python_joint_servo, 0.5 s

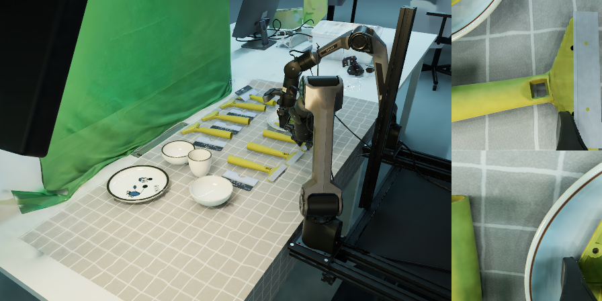R joints 11 110 -67 2 44 1, 350 -206 23, 4 9 -100, 13 -99 -8, 28. L joints -56 110 -62 -37 18 71, 211 -98 24, 11 -54 -84, -99 2 -15, 28. Camera -250 1087 746, 48 -71 -52, -83 -56 0
right.servo_j([0.199, 1.919, -1.177, 0.038, 0.760, 0.015])
right.gripper.move(0.028)
left.servo_j([-0.983, 1.918, -1.086, -0.640, 0.312, 1.232])
left.gripper.move(0.028)

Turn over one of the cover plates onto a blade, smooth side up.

right.servo_j([0.200, 1.919, -1.177, 0.036, 0.760, 0.018])
right.gripper.move(0.021)
left.servo_j([-0.963, 1.839, -1.091, -0.632, 0.385, 1.051])
left.gripper.move(0.027)
